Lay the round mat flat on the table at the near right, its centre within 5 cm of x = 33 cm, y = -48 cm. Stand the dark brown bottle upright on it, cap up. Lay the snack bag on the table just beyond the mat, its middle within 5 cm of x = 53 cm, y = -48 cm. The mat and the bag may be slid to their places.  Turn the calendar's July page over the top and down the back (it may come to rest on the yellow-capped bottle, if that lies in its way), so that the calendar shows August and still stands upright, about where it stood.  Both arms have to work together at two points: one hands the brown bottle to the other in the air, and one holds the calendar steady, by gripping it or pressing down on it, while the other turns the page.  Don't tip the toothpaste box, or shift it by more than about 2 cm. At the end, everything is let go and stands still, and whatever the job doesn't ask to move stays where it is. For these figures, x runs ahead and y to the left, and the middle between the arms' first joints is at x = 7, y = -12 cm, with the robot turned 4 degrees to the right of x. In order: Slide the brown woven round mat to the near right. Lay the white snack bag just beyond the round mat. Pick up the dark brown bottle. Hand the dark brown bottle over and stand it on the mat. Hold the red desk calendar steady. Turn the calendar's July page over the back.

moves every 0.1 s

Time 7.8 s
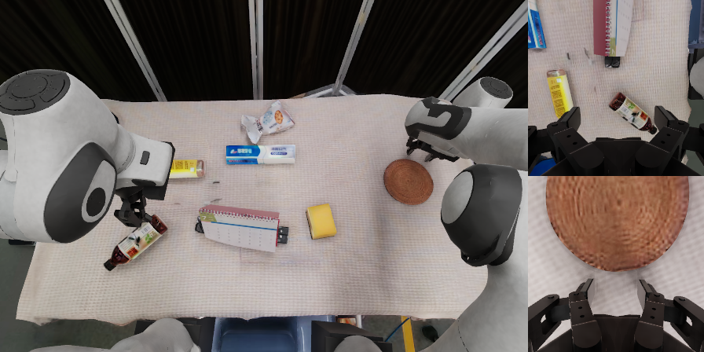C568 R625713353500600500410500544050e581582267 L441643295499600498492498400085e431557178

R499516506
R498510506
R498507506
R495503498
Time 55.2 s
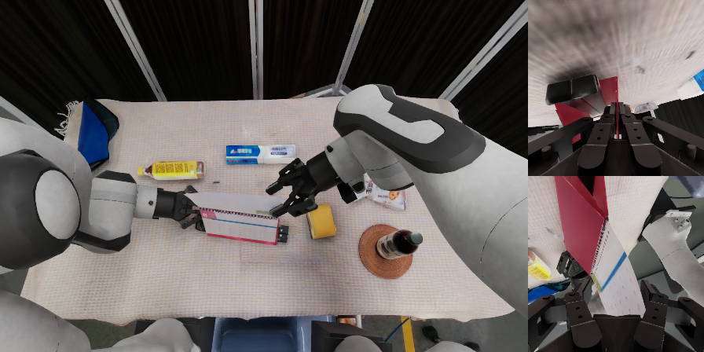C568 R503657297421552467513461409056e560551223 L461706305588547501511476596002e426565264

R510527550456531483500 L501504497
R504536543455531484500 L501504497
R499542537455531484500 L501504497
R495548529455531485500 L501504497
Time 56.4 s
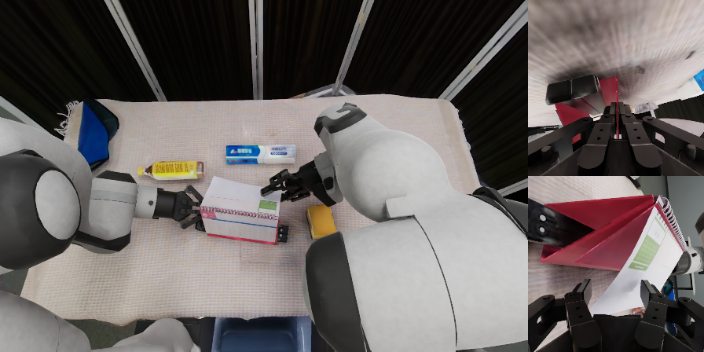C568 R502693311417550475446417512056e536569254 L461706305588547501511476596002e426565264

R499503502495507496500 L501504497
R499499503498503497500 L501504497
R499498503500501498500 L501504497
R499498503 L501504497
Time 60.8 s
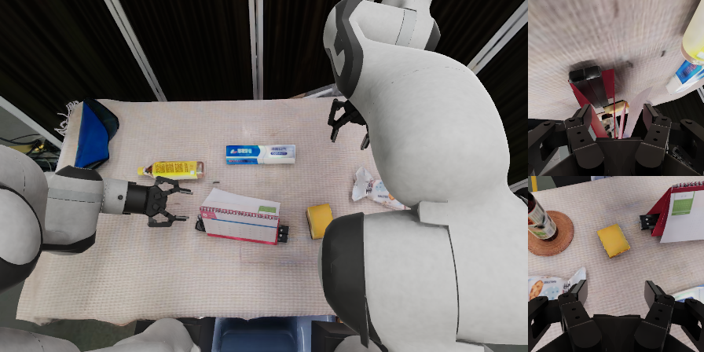C568 R552662337484587454404498529065e540569255 L446695306586551502512476596060e423559254

R501498497 L497488494498501497500
R500498498 L497491496
R500498498 L498495498
R500498498 L499498498
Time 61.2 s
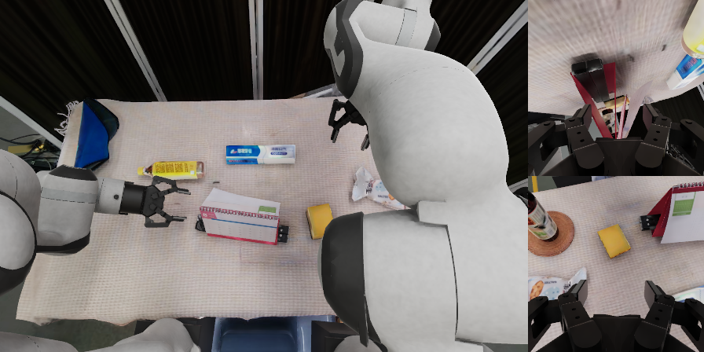C568 R552662336484587453404498529065e540569255 L445693305587549501512476596060e423559252

R500498498 L500499498
R500498498
R500498498
R500498499
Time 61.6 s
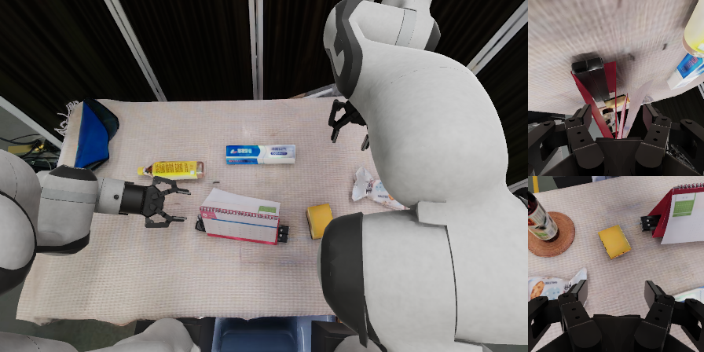C568 R552661336485587453404499528065e540569255 L445693305587549501512476596060e423559252

hold
hold
hold
hold
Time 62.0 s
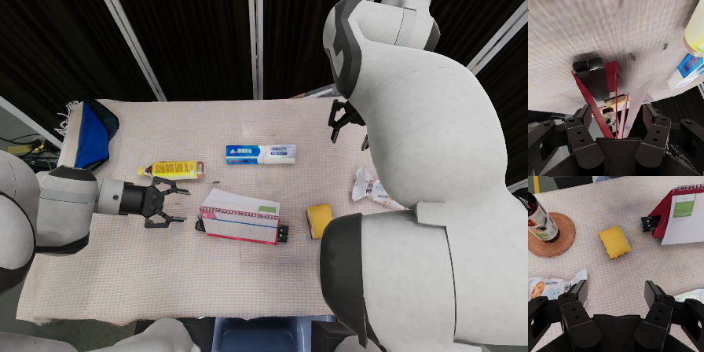C568 R552661336485587453404499528065e539569255 L445693305587549501512477596060e422559252

hold
hold
hold
hold
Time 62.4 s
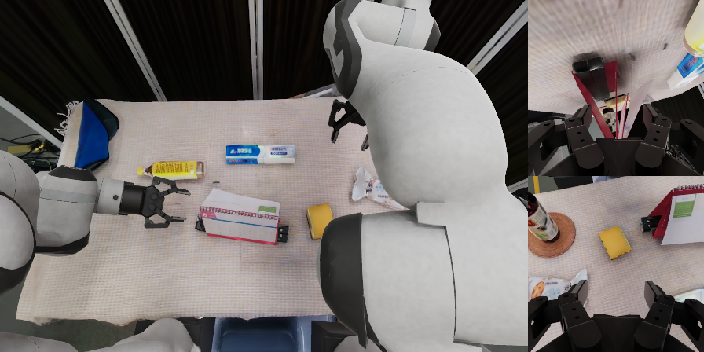C568 R552661336485587453404499528065e539569255 L445693304587549501512477596060e422559252

hold
hold
hold
hold
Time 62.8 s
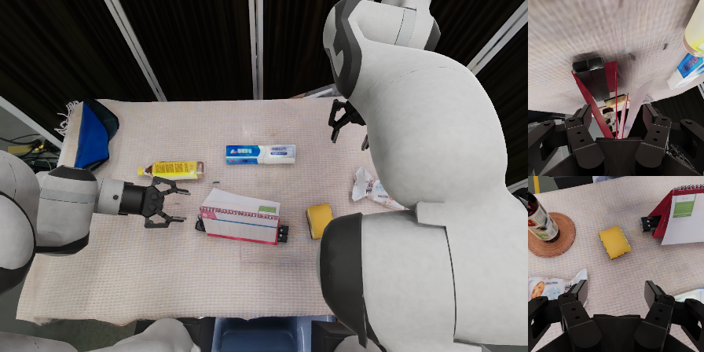C568 R552661336485587453404499528065e539569255 L445693304587549501512477596060e422559252

done
